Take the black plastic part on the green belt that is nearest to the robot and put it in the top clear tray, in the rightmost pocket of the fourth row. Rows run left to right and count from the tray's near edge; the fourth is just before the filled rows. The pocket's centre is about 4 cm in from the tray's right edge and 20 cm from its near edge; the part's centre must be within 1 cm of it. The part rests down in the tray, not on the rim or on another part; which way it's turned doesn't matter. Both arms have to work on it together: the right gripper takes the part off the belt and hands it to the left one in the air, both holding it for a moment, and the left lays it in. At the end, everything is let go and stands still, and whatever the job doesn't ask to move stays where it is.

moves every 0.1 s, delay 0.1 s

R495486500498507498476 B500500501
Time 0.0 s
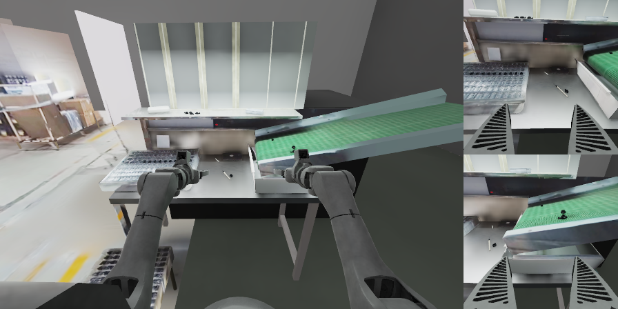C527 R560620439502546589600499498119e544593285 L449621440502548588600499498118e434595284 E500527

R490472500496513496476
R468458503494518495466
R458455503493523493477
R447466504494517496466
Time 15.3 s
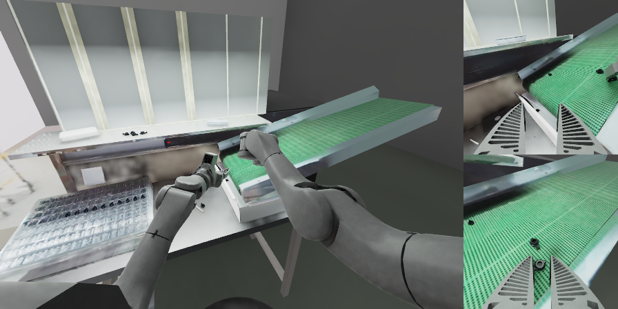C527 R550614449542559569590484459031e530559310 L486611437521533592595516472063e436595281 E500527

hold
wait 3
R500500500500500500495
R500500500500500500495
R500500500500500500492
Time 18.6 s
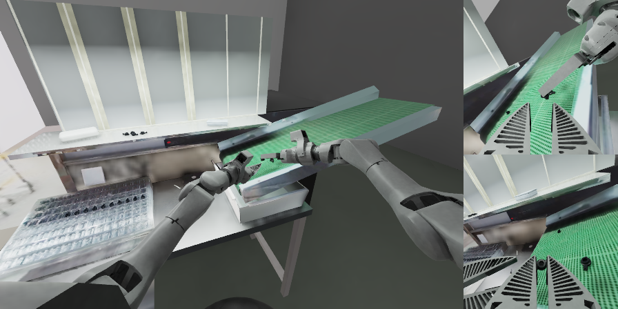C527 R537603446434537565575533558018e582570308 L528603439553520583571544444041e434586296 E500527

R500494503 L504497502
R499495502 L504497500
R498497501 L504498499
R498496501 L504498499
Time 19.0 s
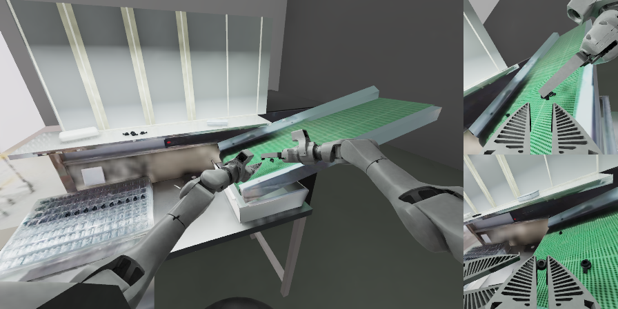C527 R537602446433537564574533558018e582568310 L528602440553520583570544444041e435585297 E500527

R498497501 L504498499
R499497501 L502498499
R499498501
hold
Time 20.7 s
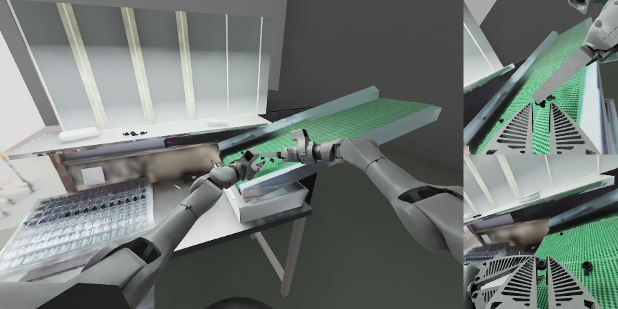C527 R537601446433536564574533559018e582568310 L535605447554521582570544443031e441580305 E500527

L502498505500499499495
L500497503500499499495
L499498502500499500492
L498499502500499500492
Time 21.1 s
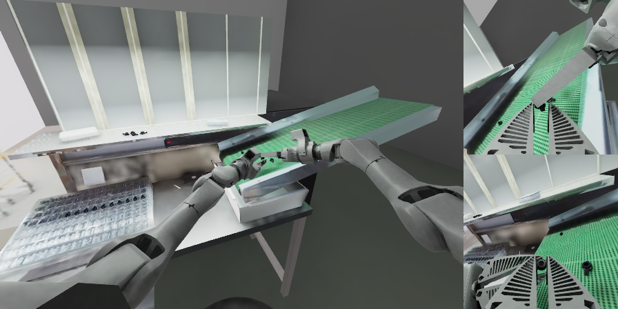C527 R537601446433536564574533559018e582568310 L536605448553520582570544444023e442579306 E500527

L498499501500500500492
L499499501500500500492
L500499501500500500495
L500500500500500500495
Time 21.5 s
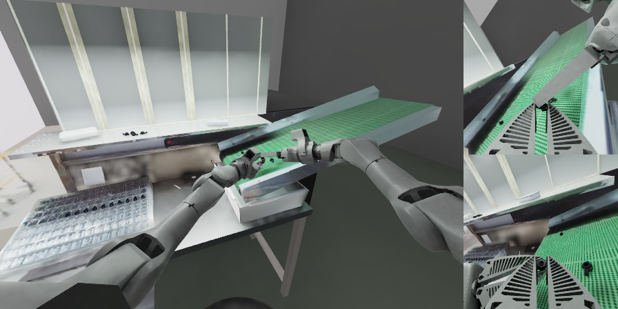C527 R537601446433536564574533559018e582568310 L536604448553520582570544444019e442579306 E500527

L500500500500500500506
hold
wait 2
R501500500500500500514
R501500500500500500508
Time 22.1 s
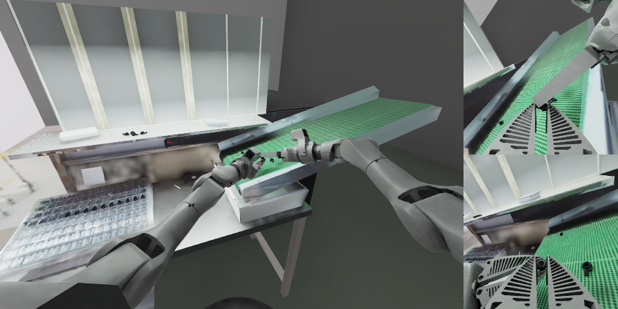C527 R537601446433536564574533559023e582568310 L536604448553520582570544444019e442579306 E500527

hold
hold
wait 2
R503497497500500500504
R506494495
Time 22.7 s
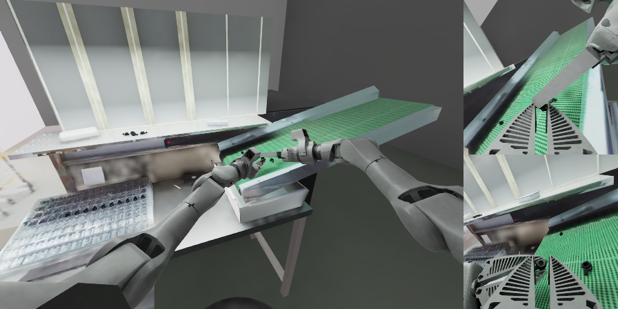C527 R537601446433536564574532559027e583568309 L536604448553520582570544444019e442579305 E500527

R511492491500501500508 L490502494499498499500
R515491489500501500506 L481504488498496499500
R516492487499500500508 L464510483496494498500
R516491487499500500506 L452512481495492497500
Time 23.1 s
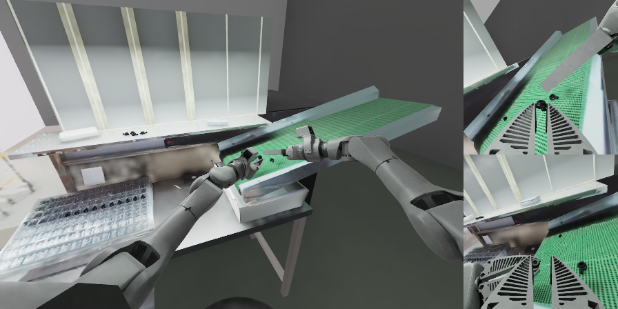C527 R542596442433536565574532559036e587570306 L528604445549521584574541447019e438583300 E500527

R513492489499500500508 L442515479493490497500
R509496491499500500506 L438516478493490497500
R504498495 L435515479493489496500
R501500497 L435516480493489496500
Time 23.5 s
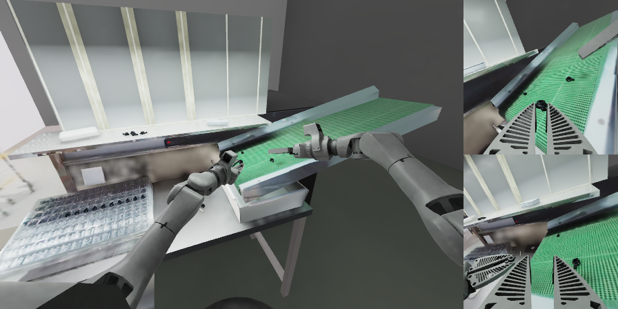C527 R546593440433537565575532558043e590570304 L502607439538526589583532455019e430590287 E500527

L436516481493490497500
L436516482492490497500
L436516483492490496500
L437516483493490496500
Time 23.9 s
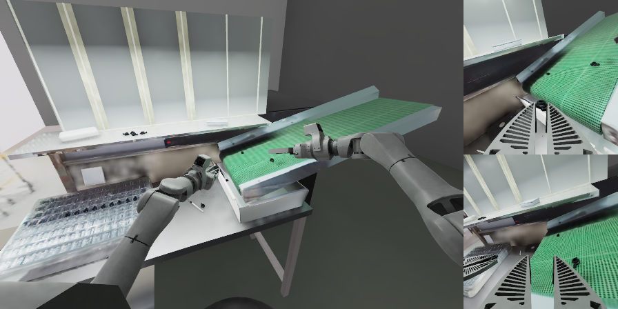C527 R546593439433537565574532558043e591570304 L474611433525533591591523466019e424593276 E500527

L438517483493490497500
L439518484493490496500
L438518486493490496500
L438519486493490496500
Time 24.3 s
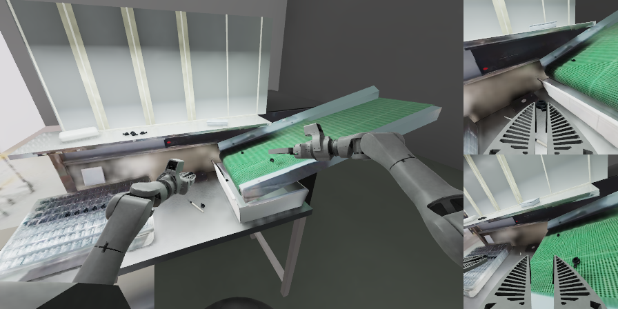C527 R546594439433537565574533558043e591570304 L446617428513540591597516479019e419594269 E500527

L439519487493490496500
L439521488493490496500
L439524489493490496500
L440525491493490496500
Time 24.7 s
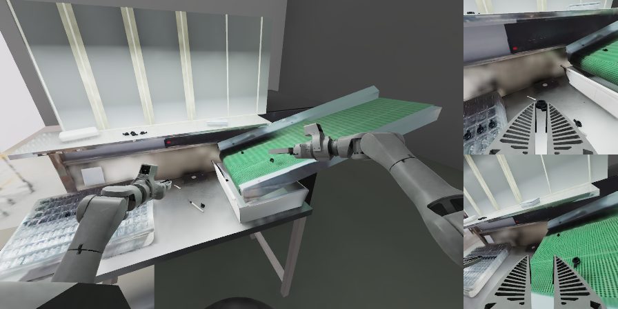C527 R546594439433537565574533558043e591570304 L419625424502548588599509493019e416593267 E500527

L441528493493490496500
L442530494493490496500
L453530496494491497500
L463529499496492497500
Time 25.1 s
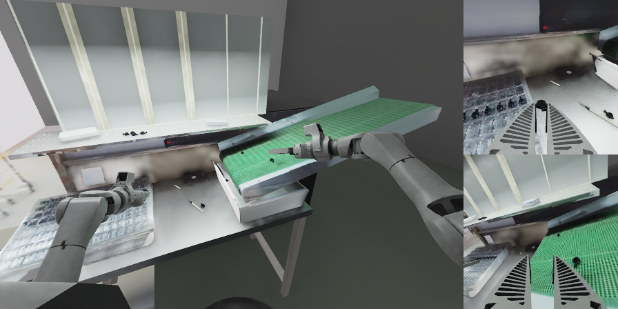C527 R546594439433537565574533558043e591570304 L396638422492557582600504507019e414591269 E500527

L474523501497494498500
L484519502498496499500
L491509502
L496502501
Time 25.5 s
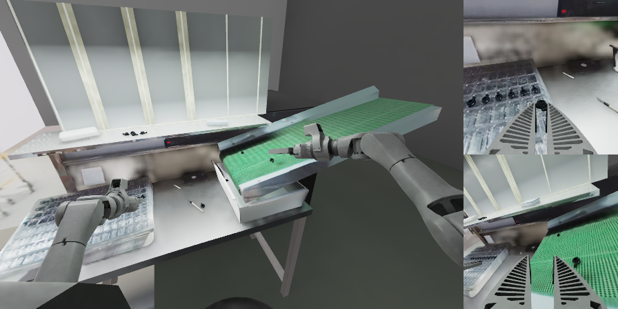C527 R546594439433537565574533558043e591570304 L389646422489560580599501513019e414590272 E500527

L497498501
L498499501
L498499500
L498499500
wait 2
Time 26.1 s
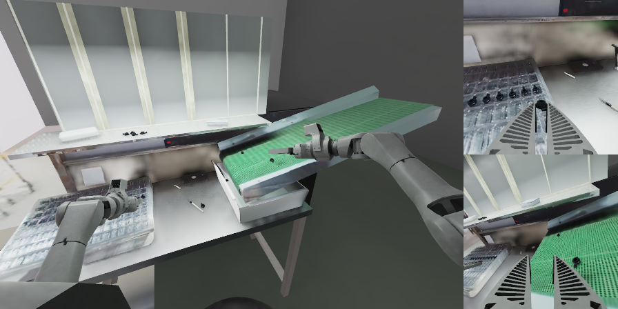C527 R546593439433537565574533558043e591570304 L389646422488559580599502513019e414590272 E500527

hold
L498501506501500500500
L497503511503500500500
L498507519505500501500
L498510524506500501500
L498511523506500500500
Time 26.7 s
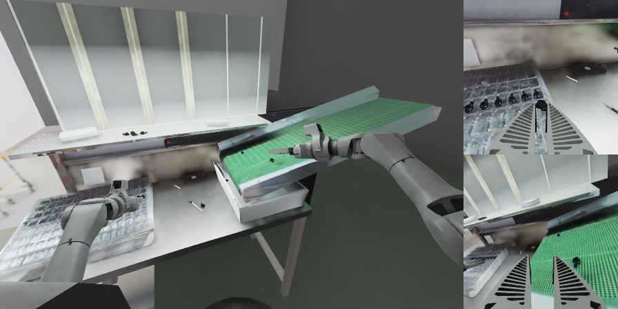C527 R546593439433537565574533558043e591570304 L387648429487554583599502514019e415589275 E500527

L497511519506499500500
L499512514505500500500
L501512510504500501500
L501509505
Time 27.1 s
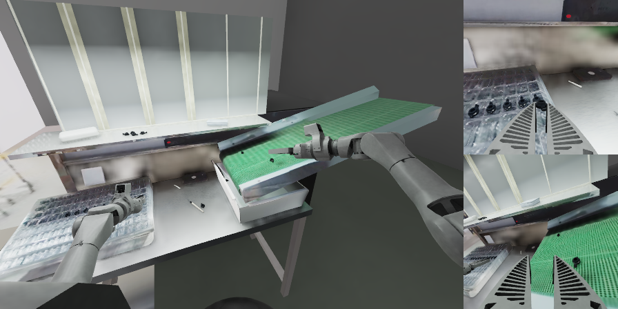C527 R546593439433537565574533558043e591570304 L386653435486548587599502515019e416588279 E500527

L502508502502500500500
L501504501
L501502501
hold
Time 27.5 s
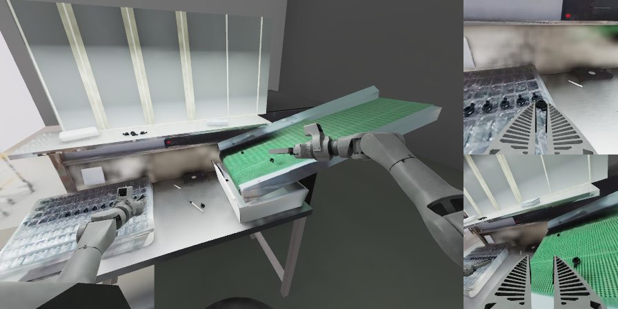C527 R546593439433537565574533558043e591570304 L386655436486546588599502515019e417588280 E500527

hold
L500501500500500500514
L500501500500500500508
hold
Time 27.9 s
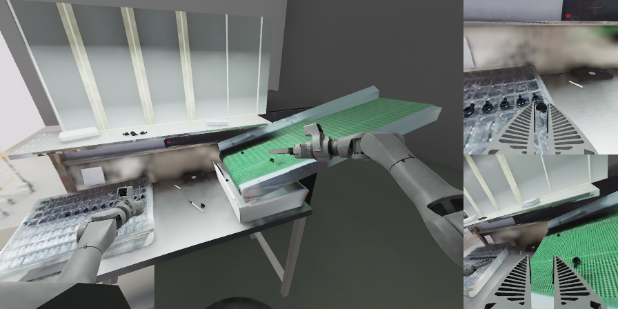C527 R546593439433537565574533558043e591570304 L386655436486546588599502515027e417588281 E500527

hold
hold
hold
L501493497498500500500
L501485495496500499500
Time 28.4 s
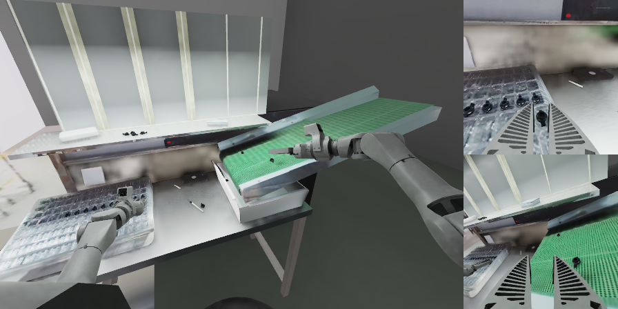C527 R546593439433537565574533558043e591570304 L387653436486547587599502515027e416588280 E500527

L502483482493500499505
L503482471491500498505
L504487464491500498500
L505491462491500498500
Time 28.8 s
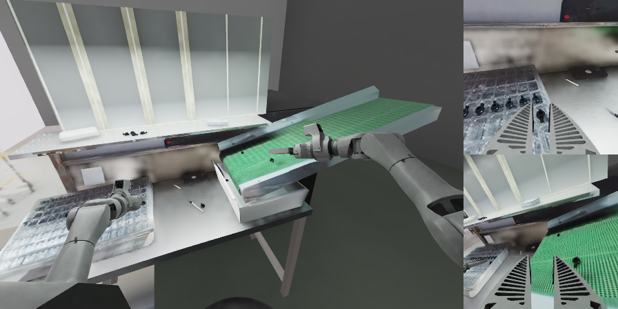C527 R546593439433537565574533558043e591570304 L388645427487556582599502514030e415590275 E500527

L505496468492500498500
L504497475494500499500
L503500486497500499500
L502502494
